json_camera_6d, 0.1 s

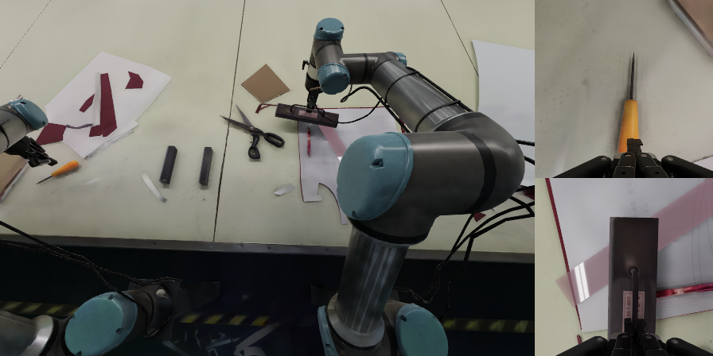R 167 -274 860, 0 39 92, -23 90 -38, 6. L -802 -59 806, 1 40 92, -58 -74 33, 0. Camera 782, 0 -40 -92
{"right": {"position": [0.167, -0.274, 0.860], "rotation": [0.973, 0.210, -0.091, -0.229, 0.896, -0.381], "gripper": 0.006}, "left": {"position": [-0.802, -0.059, 0.806], "rotation": [-0.813, 0.536, -0.229, -0.583, -0.743, 0.329], "gripper": 0.000}}

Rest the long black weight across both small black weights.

{"right": {"position": [0.020, -0.257, 0.852], "rotation": [0.985, 0.160, -0.070, -0.175, 0.902, -0.394], "gripper": 0.000}, "left": {"position": [-0.802, -0.059, 0.806], "rotation": [-0.812, 0.536, -0.229, -0.583, -0.743, 0.329], "gripper": 0.000}}
